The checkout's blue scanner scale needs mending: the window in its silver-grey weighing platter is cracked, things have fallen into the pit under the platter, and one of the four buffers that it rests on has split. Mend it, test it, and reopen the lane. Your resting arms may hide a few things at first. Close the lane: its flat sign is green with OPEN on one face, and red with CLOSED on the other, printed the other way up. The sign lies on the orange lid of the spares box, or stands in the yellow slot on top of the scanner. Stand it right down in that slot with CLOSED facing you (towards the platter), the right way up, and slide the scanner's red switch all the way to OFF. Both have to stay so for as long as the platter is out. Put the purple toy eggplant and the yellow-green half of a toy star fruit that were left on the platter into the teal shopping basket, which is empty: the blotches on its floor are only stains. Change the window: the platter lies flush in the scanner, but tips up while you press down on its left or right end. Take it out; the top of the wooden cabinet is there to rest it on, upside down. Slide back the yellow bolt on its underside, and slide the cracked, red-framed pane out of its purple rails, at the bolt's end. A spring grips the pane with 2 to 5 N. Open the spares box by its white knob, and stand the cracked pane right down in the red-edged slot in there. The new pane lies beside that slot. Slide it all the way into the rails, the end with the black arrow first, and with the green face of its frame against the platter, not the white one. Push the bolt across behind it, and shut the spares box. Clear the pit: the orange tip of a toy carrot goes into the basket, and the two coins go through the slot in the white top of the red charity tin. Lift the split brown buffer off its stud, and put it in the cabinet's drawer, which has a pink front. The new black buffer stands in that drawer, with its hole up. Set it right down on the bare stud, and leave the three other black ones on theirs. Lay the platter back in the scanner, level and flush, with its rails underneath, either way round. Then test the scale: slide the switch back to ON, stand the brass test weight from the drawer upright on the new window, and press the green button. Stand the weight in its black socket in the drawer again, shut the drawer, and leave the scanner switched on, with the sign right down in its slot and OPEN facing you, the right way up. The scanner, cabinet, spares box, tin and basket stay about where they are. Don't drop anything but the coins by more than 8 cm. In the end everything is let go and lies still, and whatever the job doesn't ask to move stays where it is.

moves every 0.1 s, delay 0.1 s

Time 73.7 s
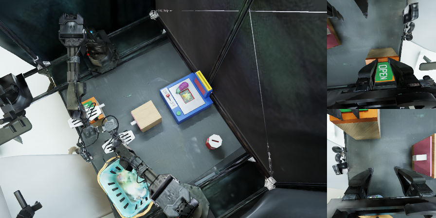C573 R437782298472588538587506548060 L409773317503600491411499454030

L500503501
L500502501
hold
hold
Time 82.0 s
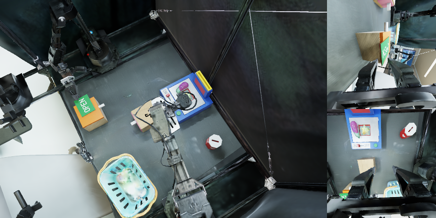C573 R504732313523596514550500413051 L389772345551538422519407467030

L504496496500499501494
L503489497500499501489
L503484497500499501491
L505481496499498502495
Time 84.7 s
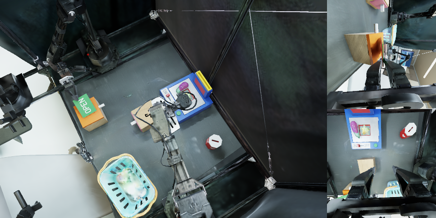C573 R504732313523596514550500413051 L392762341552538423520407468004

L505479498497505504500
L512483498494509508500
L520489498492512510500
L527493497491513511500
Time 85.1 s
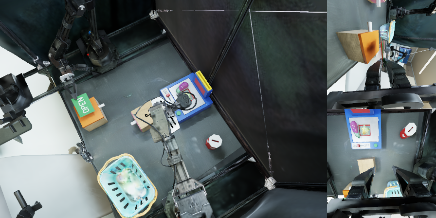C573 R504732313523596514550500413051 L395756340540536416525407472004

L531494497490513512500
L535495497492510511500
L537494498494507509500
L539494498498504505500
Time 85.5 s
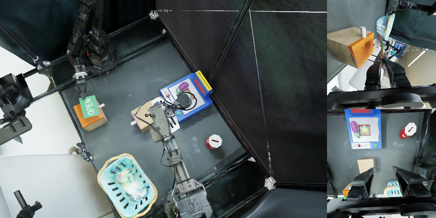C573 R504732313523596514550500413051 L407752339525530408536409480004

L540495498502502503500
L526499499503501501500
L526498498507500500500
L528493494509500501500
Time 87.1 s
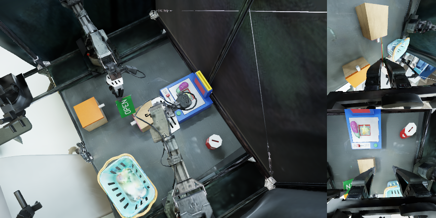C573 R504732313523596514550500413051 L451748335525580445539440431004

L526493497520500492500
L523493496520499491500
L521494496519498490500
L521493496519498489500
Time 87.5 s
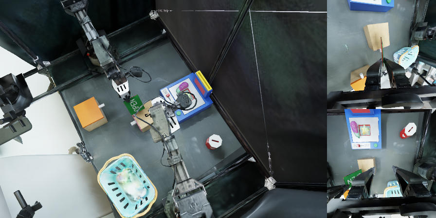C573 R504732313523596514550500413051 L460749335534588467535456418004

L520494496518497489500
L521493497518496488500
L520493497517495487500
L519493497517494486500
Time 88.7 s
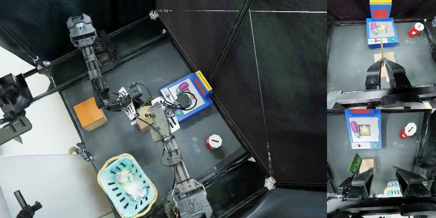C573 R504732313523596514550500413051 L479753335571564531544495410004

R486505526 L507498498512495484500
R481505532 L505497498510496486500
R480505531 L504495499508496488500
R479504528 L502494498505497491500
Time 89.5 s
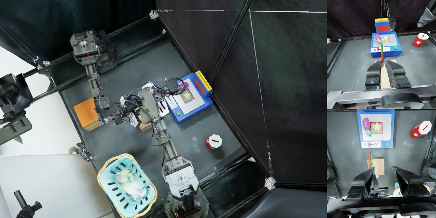C573 R493737330523596513550499414051 L482756335579541546549503413004

R492499509 L499491498499499496500
R493498507 L499491499499499497500
R494498506 L498490498498499498500
R493499507 L498490498497499498500
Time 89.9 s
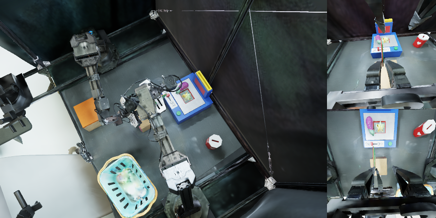C573 R491737333523596513550499414051 L482756335579540547550504413004

R493498507 L498491499
R493498506 L499493499
R494497505 L500494500
R496498503 L500495500
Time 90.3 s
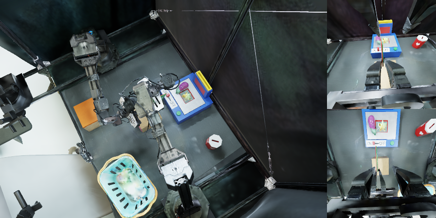C573 R489738335523596513550499414051 L482755334579539547550502414004

R498496502 L500497500
R499497501 L500498500
R500497501
R499496501
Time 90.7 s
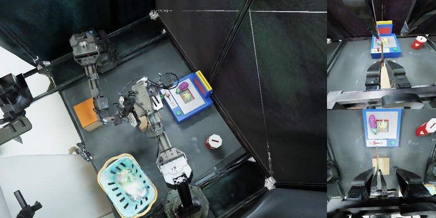C573 R488738335523596513550499413051 L482754334579539547550501414004

R500496500
R500498500
R500497500
R499498500
R499498500
hold
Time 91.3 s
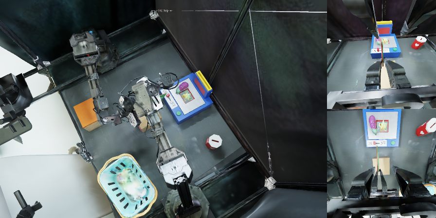C573 R488738335523596513550500413051 L482754334579539547550501414004

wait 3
R500501501501500500494
R498502504501500500494
R496507507500500501488
R495511511499499501488
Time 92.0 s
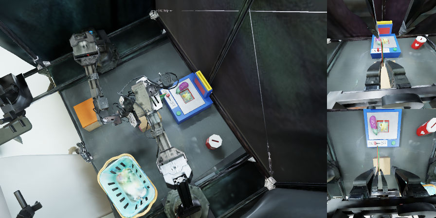C573 R488737336523596514550501413044 L482754334579539547550501414004

R495512509499499501488
R498513507499500500494
R499513506
R499513506
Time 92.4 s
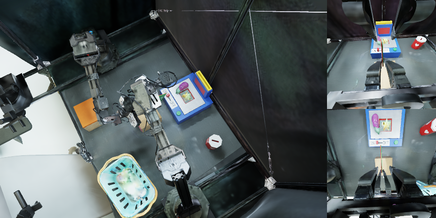C573 R486741339523596514550501413032 L482754334579539547550501414004

R501513505
R502513503
R503514503
R503513501
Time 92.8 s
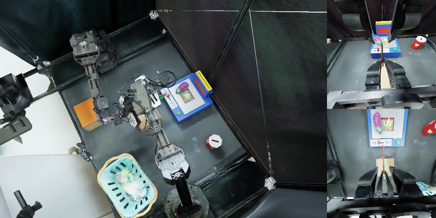C573 R486742340522596515550502414032 L482754334579539547550501414004

R504512500
R505512500
R505510500
R505508500
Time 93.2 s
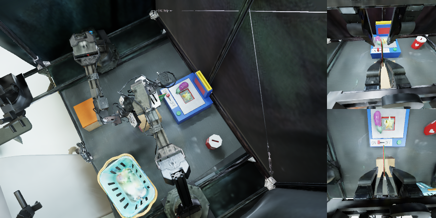C573 R486745340522596515551502414032 L482754334579539547550501414004

R505507499
R505507499
R505507500498500500494
R505506500498500500494
R504505500499500500488
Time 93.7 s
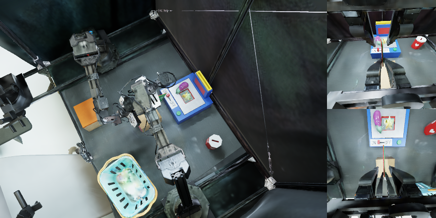C573 R486745340522596515550502414027 L482754334579539547550501414004

R502504500499500500488
R500502499499499500488
R500501500499500500490
R500500500500500500492
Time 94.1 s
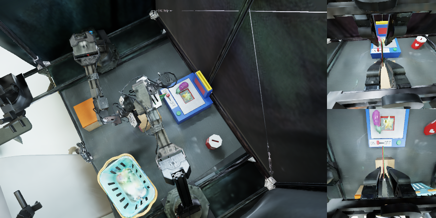C573 R487746340522597514550501414010 L482754334579539547550501414004

R500500500500500500494
R500499501500500500495
hold
hold
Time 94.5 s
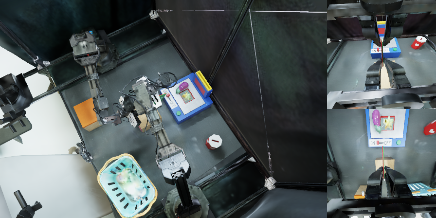C573 R487746340522597514550500414003 L482754334579539547550501414004

hold
R499499501501500501504
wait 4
L500500500500500500526
L500501500501500500526
L500501500501500500518
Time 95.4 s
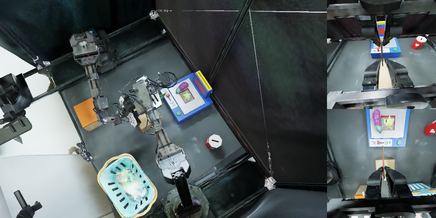C573 R487747341522597514551501414003 L482754334579539547551501414027

R500499498
R500499498
R500497499
R499496499
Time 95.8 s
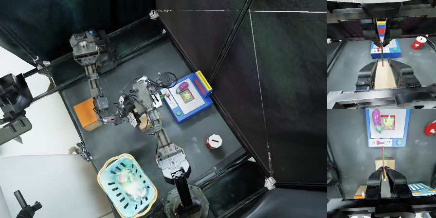C573 R487747341522597514550501414003 L482754334579539547551501414030

R499497499 L498499499
R499498499 L496499498
L486494492
L477490487
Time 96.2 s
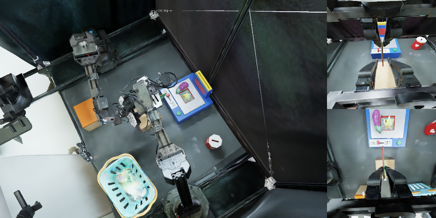C573 R487746341522597514550501414003 L481752334579539547551501414030

R503499501501497499500 L466490494
R507497503501495499500 L462491504
R514494506503491498500 L466493520
R521492508505488498500 L472495532
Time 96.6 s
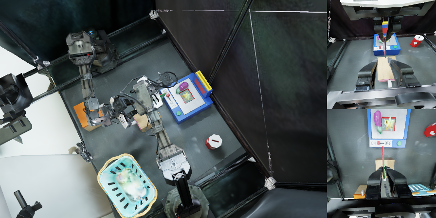C573 R488745341521596516555502417003 L469749334579539547550501413030

R524491509505488498500 L478499536
R526491510506487498500 L479501538
R526492510506486498500 L478502538
R524492510506487499500 L480502534
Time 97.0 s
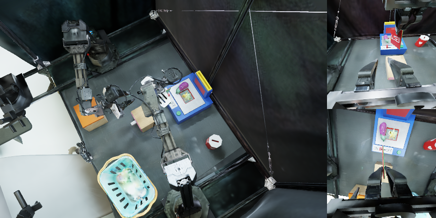C573 R495742343520594526569506427003 L462748346579539547551501414030

R527491511506485498500 L483502528
R530491513507482498500 L486503524
R533489513508480498500 L494503516501502502500
R535489515509480498500 L502504510501505503500
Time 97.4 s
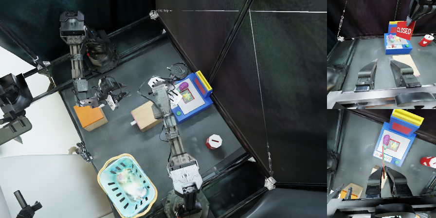C573 R503739346516592536581509442003 L458748353579540546550500413030

R535490514509480499500 L512507507502510506500
R533490514509480499500 L519508507504514508500
R533491515509481499500 L525509509504516510500
R534491515509481499500 L527511509504517511500
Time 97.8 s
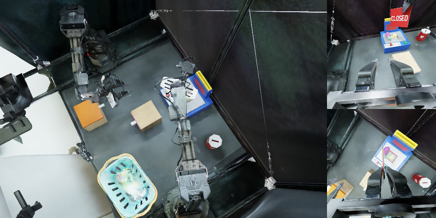C573 R517734351506587549595511469003 L462749354582546533534506406030

R533493515508480499500 L528512509504518511500
R533492515509480499500 L526513509504518511500
R533494515509481500500 L526513509504518511500
R534494515509481500500 L526514508504518512500
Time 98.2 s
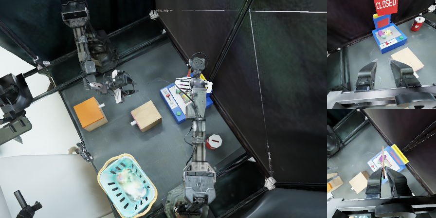C573 R528731354495581558600509497003 L471752355582556516510513401030

R534496516508481500500 L525515508504518512494
R534498519508481500500 L525516509503518512494
R533505519508481500500 L523517508503518512488
R532509519508480501500 L523518508502517512488
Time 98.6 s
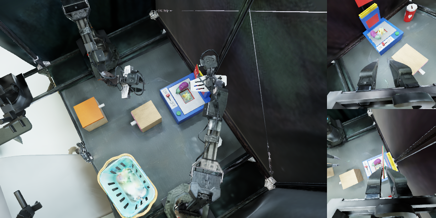C573 R540728357482576562597505523003 L479755356576565499484518403021

R528515517508481501500 L521519507502517512489
R524520515508481501500 L521519507502516512491
R516520511506486502500 L519518507502515512493
R508518509504491502500 L518518506501513512495
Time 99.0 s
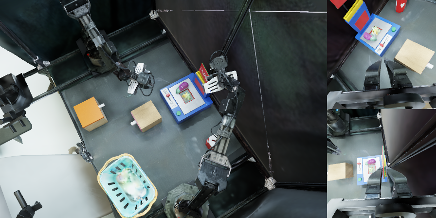C573 R548733360470572563590500543003 L486759358567574488462520409005

R503511507502495502500 L517516502500512511500
R500508506501498502500 L517516500499512510500
R501505506 L517516501499511510500
R501505505 L517516501499511510500
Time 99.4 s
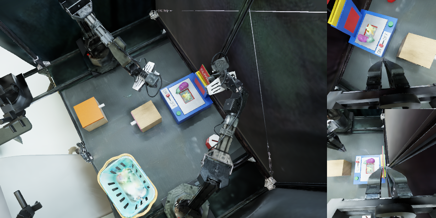C573 R550735361466570563587499548003 L491764360553582479441518421000

R501505505 L517518501499511511500
R501505505 L517519500499512511500
R502504504 L516521501499512512500
R502501502 L513521501500511512500
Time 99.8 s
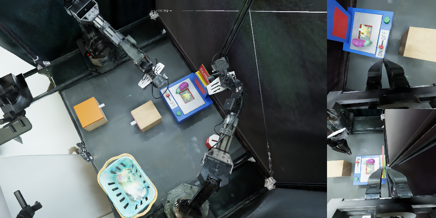C573 R549736361465570563587500548003 L496769361541587474427513433000

L510516500499507509500
L508514499499506507500
L506513499499506506500
L506513500499505506500
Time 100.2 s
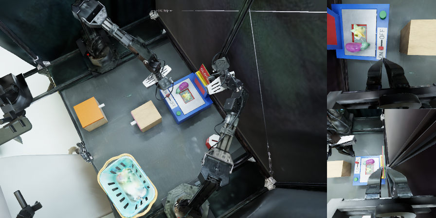C573 R550736362465569563588500548003 L498774361527592470417507445000

L505511501499503505500
L505510501499503505500
L504510500499503504500
L504511500499503504500
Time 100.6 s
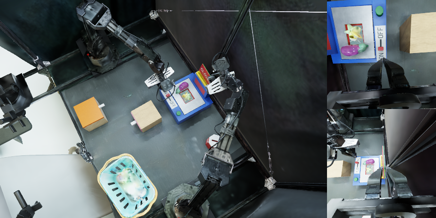C573 R550736362465569563588500548003 L499777361521593470413503450000

L504508500499501503500
L504505500
L503503500
L503503500
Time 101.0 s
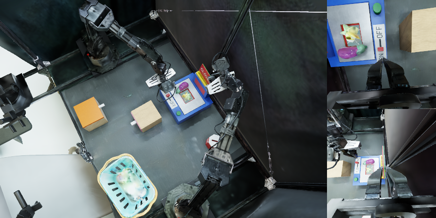C573 R550736362465569563588500548003 L499778361518594470411502454000

L503503500
L503503500
L503501500
hold
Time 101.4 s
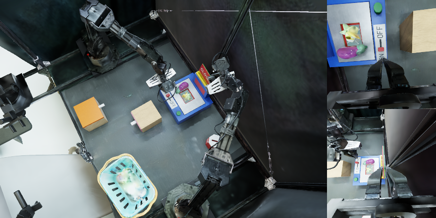C573 R550736362465569563588500548003 L500779362517593469412501452000

hold
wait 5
R499500500
R499502500
R499504500
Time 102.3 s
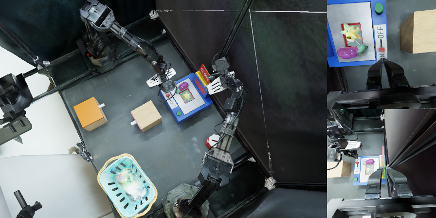C573 R550736362465569563588500548003 L500779361518593469412501452000

R500506499
R498510499499499501500
R498510498
R499511497
